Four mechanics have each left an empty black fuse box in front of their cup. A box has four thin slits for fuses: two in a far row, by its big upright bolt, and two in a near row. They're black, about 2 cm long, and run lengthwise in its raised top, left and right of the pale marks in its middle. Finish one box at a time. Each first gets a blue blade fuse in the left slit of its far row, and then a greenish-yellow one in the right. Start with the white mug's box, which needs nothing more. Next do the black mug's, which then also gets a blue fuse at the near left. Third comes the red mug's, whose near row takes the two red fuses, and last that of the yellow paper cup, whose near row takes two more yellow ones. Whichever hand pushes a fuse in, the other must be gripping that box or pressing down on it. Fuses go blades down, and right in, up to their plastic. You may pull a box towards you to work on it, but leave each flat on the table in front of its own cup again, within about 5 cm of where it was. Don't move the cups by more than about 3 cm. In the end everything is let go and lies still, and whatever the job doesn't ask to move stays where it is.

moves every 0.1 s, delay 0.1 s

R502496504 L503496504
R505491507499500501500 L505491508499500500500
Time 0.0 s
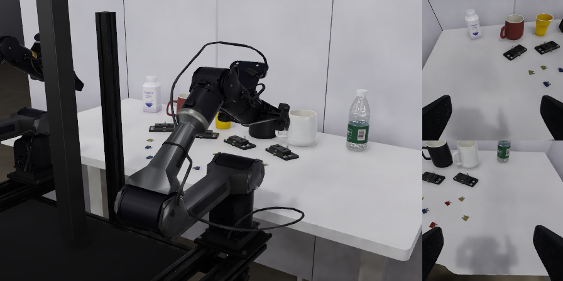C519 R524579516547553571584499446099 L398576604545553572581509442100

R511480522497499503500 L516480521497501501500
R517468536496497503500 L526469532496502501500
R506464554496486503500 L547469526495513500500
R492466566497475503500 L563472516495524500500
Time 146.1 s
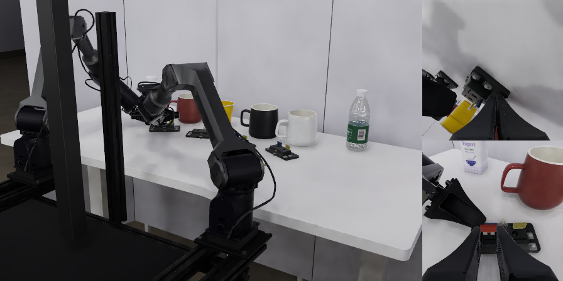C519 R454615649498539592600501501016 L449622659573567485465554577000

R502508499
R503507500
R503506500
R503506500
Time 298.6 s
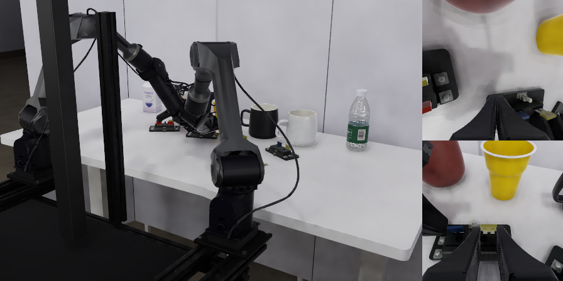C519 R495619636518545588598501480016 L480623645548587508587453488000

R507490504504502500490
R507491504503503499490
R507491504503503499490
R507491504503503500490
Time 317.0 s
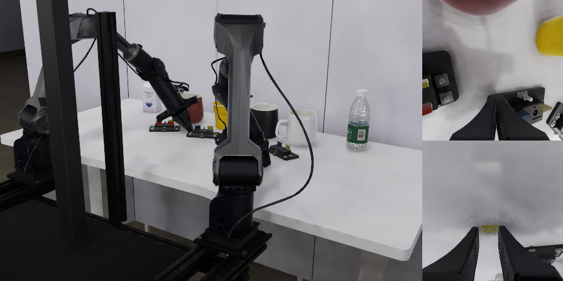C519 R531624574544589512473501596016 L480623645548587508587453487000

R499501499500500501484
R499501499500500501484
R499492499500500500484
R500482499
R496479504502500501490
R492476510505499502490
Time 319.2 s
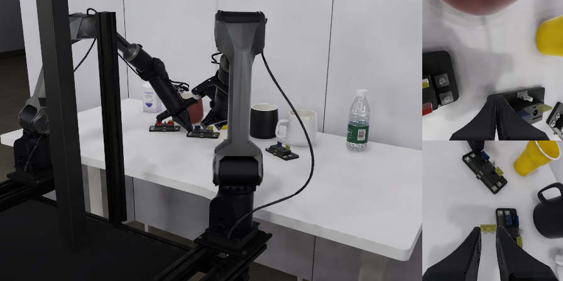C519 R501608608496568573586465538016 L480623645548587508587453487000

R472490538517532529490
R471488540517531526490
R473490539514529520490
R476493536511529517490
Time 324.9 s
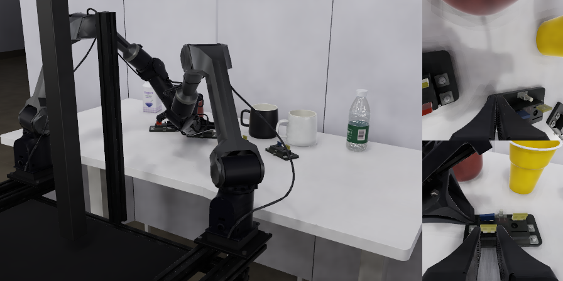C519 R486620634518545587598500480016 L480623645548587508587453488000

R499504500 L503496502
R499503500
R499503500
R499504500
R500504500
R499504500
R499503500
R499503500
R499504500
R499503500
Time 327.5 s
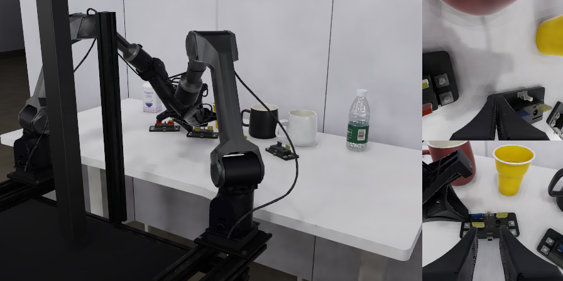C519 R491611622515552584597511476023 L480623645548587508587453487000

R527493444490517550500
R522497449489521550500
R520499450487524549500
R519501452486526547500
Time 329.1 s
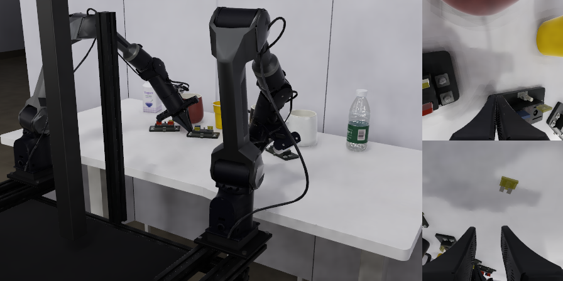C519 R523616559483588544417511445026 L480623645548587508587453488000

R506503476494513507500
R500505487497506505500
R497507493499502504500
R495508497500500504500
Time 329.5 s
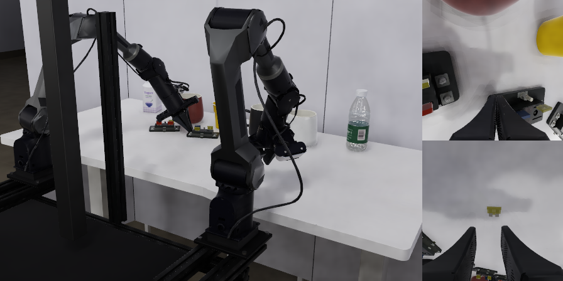C519 R525618554484590541411505455026 L480623645548587508587453488000

R496509499501499504500
R496506500500499503500
R497503500
R497501500
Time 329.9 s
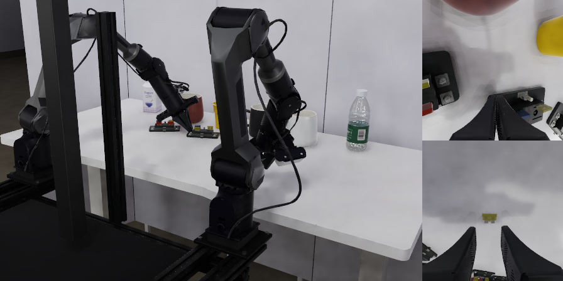C519 R524620553481589541412503454026 L480623645548587508587453488000

R496501500
R496501500
R496501500
R496501500
R496501500
R496501500
R497500500
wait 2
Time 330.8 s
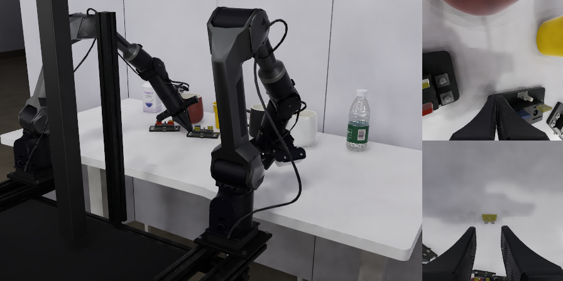C519 R524620553481589541411502454026 L480623645548587508587453488000

R499504501500500502500
R498508503499501503500
R498511502
R499510501
R499510499499500501500
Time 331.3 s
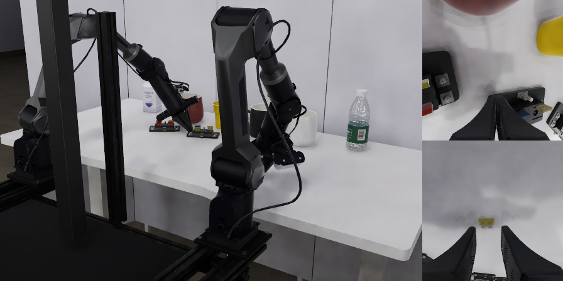C519 R523623554478589540411499455026 L480623645548587508587453488000

R499509498
R499504499
R501500501
hold
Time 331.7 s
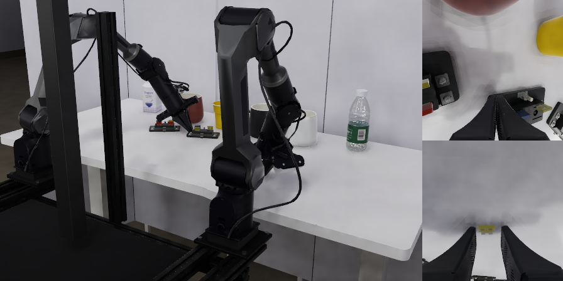C519 R523624554478589540411499455026 L480623645548587508587453488000

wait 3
R500501500500500500493
R499503498499500500493
R498502498499500500476
R498501498499500501479
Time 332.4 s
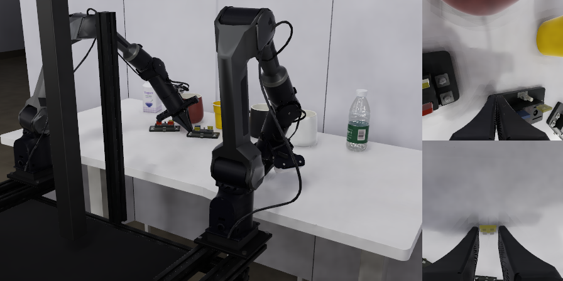C519 R524624554479589540411499455016 L480623645548587508587453488000

R498501498499500501484
R498501498500499501484
R498491498500499501484
R498482499
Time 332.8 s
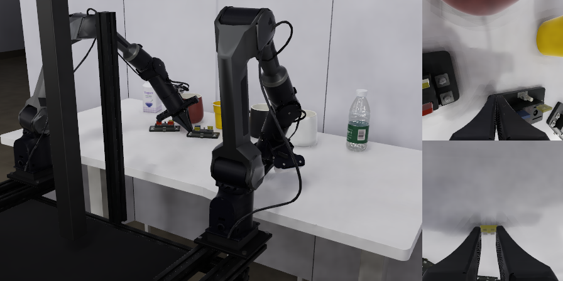C519 R524624554479589540410499456016 L480623645548587508587453488000

R495478506502496499490
R493476515506493496490
R486473531514480488490
R481468545521468481490
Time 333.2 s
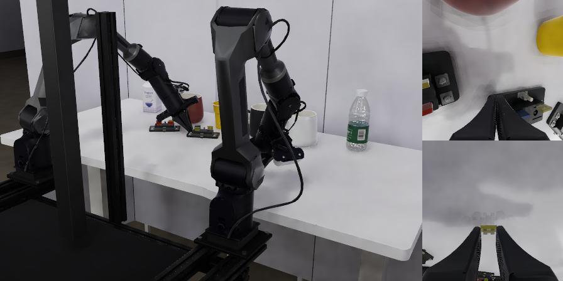C519 R521619557478589540414502448016 L480623645548587508587453488000

R481468551526461474490
R482470553528459470490
R483474550526460467490
R483477549524461465490
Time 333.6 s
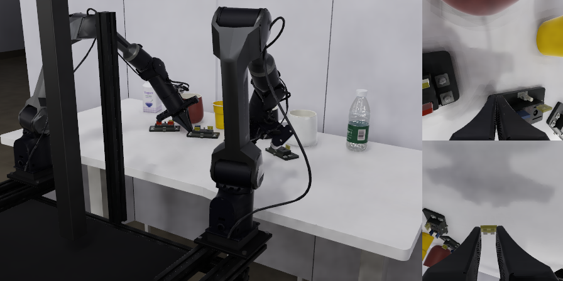C519 R514612572481582554452540422016 L480623645548587508587453488000

R484481548522462463490
R484484547520463462490
R484485547518464459490
R484486547518465458490
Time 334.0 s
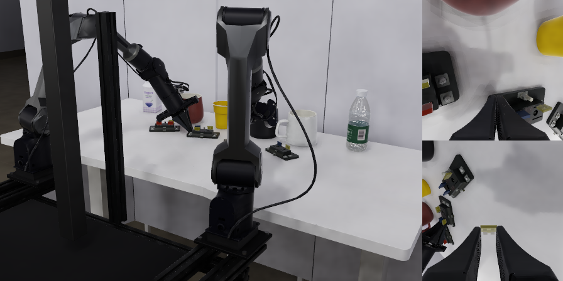C519 R509609586487576563508564424016 L480623645548587508587453488000

R484486549517466456490
R484487549517467454490
R482488551516470454490
R481488553516470452490
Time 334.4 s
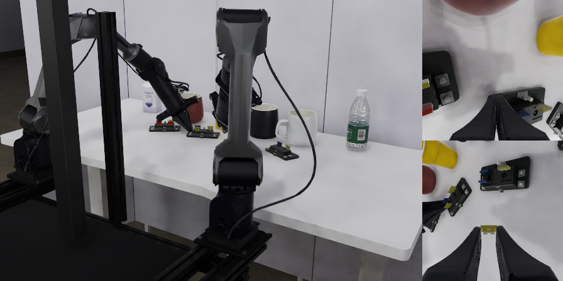C519 R504608602496570572564557448016 L480623645548587508587453488000

R480490558515472450490
R479491562514475450490
R480494558512482459490
R482496552510488469490
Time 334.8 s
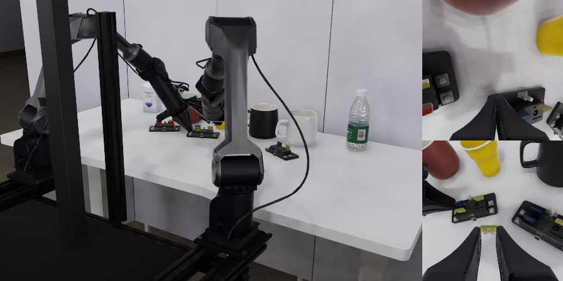C519 R497609621506559580596519479016 L480623645548587508587453488000

R487495538508494483490
R492494527506497491490
R497497515505500495490
R500500509506502496490
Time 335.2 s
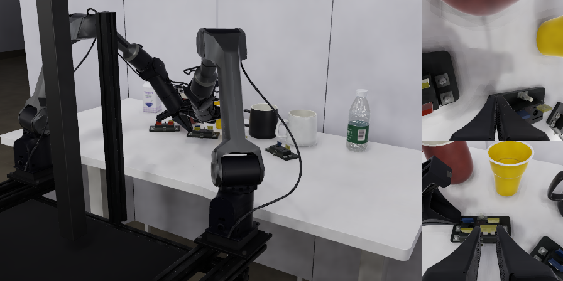C519 R494612631509555583599506485016 L480623645548587508587453488000

R501501505506503496490
R501499504507503497490
R500496502505501498490
R500494501504500498490
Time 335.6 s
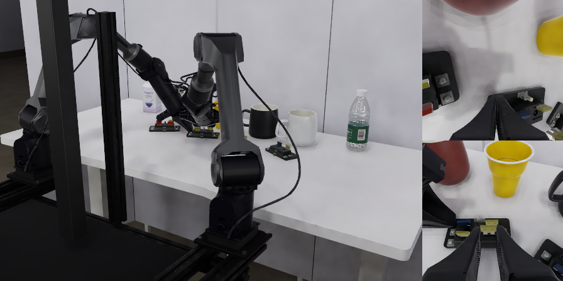C519 R494614632514551585598503482016 L480623645548587508587453488000

R499493501
R499493500
R499493500
R499493500
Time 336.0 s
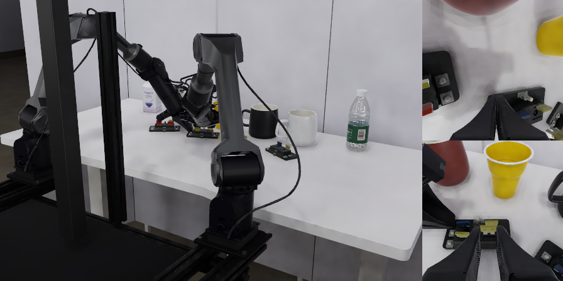C519 R494614632514550585598503483016 L480623645548587508587453488000

R499493500
R500493500
R500493500
R499493500
R500493500
R500493500
R500493500
R500500501503501497490
R501508501504502496490
R500509501504502496490
R500507501502501498490
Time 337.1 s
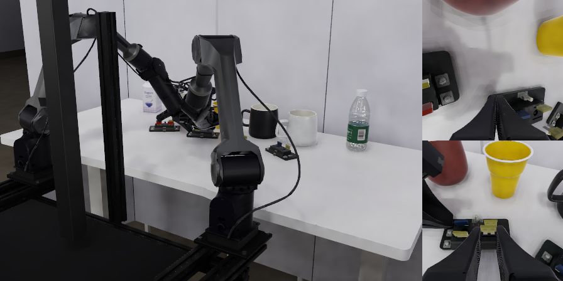C519 R494617632517548586598500481016 L480623645548587508587453488000

hold
R500496501
R500494501
R500494501
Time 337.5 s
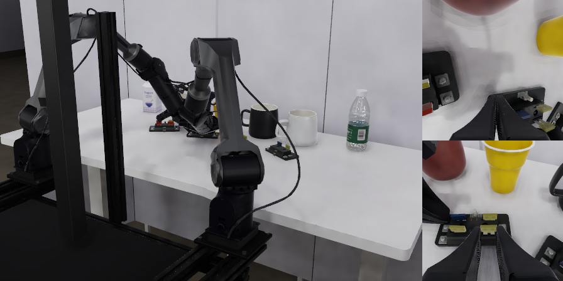C519 R494618632517548586598500481016 L480623645548587508587453488000

R500494501
R500494501
R500494501
R500494501
R500495501
R500496501
R499496501
R499496501
R499496501
R499496501
R499496501
R500497501
R500497500
R500497501
R500497501
R500497500
R500498501502500500490 L496510496498500502500
R500500501 L492519492496501505500
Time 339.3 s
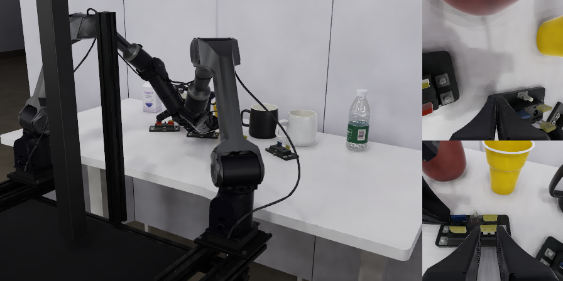C519 R494618632517547587598499481016 L480623645548587508587453488000

R500501501 L490524490495501506500
R500504500 L488529488494502507500
R500506500500500500490 L488528489495502507500
R500507501 L489527489495502506500
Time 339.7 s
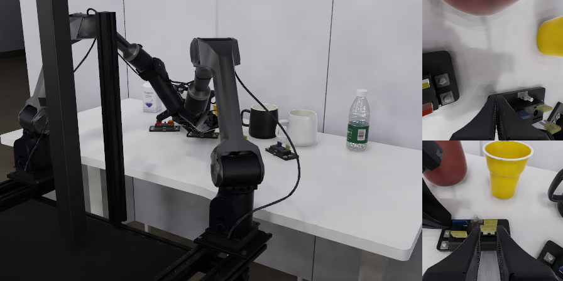C519 R494617633517545588598500481016 L480623645548587508588453488000

R500509500500500500490 L489527489495501506500
R500510500 L489526489495501506500
R500509500 L489527489495501506500
R501510499 L489527489495501507500
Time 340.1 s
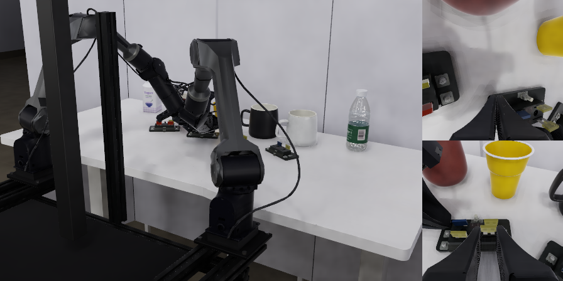C519 R494618633517544588598500481016 L480623645548587508588453488000

R501509499 L489527489495501507500
R501508499 L489527490495501506500
R501507499 L495511497498500502500
R501507499 L502495503501499498500
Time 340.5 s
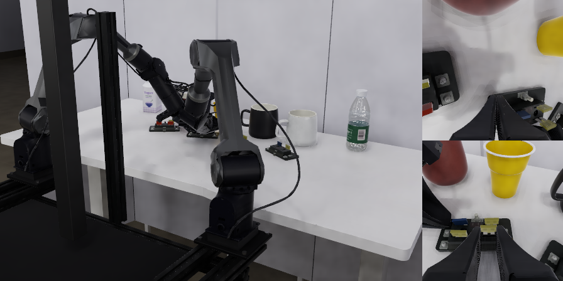C519 R494618633517544588598500481016 L480623645548587508588453488000

R501507499 L502497501
R501507499
R501507499
R501505499
R501503499
hold
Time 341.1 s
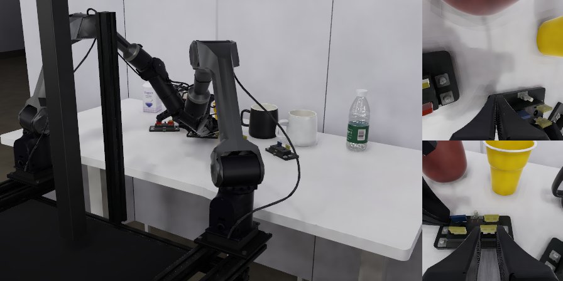C519 R494620633517545588598500481016 L480623645548587508588453488000

hold
R501503499 L496510496498501502500
R501505498 L491519492496501505500
R501504498 L489524490496502506500
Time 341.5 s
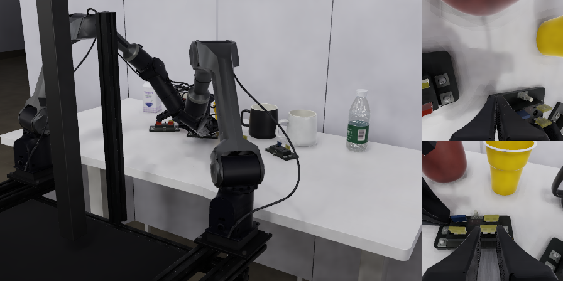C519 R494620633517544588598500481016 L480623645548587508587453488000

R501503499 L487529488495502508500
R501503499 L494512495498500503500
R501503499 L502495503501499499500
R501503499 L501497502
R501503499
R501503499
R501503499
R501503499
R501503499
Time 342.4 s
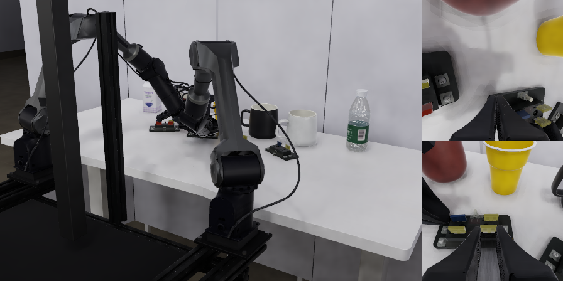C519 R494620633517544588598500481016 L480623645548587508587453488000

R501503499
R501503499
R500502499
R500502499
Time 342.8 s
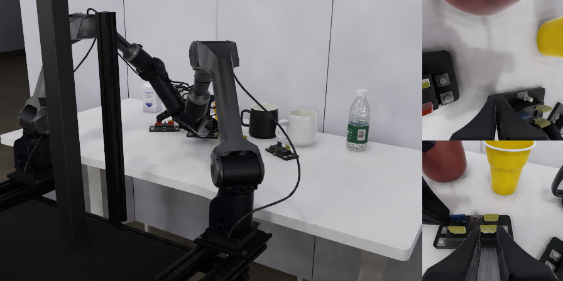C519 R494620633517544588598500481016 L480623645548587508588453489000

R500502499
R500502499
R499502499
R500502499498500500514 L495511496498501502500
R500502499498500500507 L491521492496501505500
R500501499 L492520492496502505500
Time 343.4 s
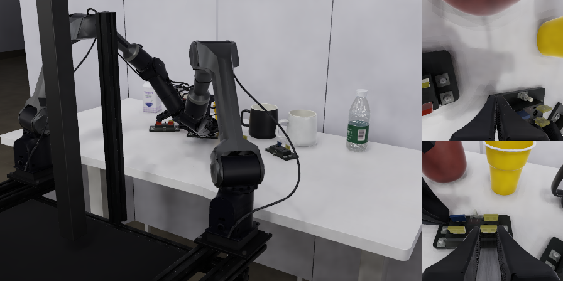C519 R495620633518544588598500481025 L480623645548587508588453488000

L492518492496501504500
R499493497 L496509497498500502500
R498485495 L500500500500500500500
R498476493 L501493500500500499500
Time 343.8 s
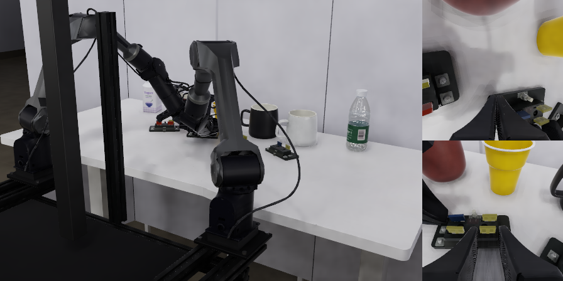C519 R495620632518545587598499480023 L480623645548587508588453488000

R496467493 L501486500
R499466490 L501477500
R502469485501498502500 L502468500
R510466468499494508506 L500463499503500497500
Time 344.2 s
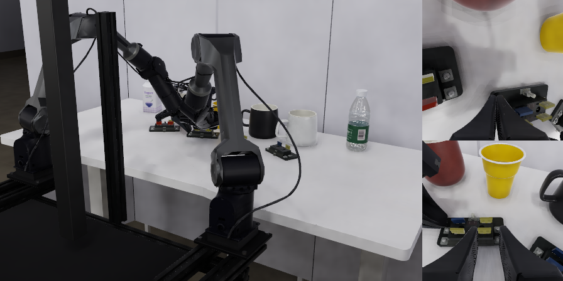C519 R496613628518547587598499480023 L478622643544590505589456488000

R517459454496489514506 L497461498506501495500
R523451444492489515530 L486450488515511497517
R525450441488490512528 L475441478523521499517
R524451438486490508540 L470435472532531501540
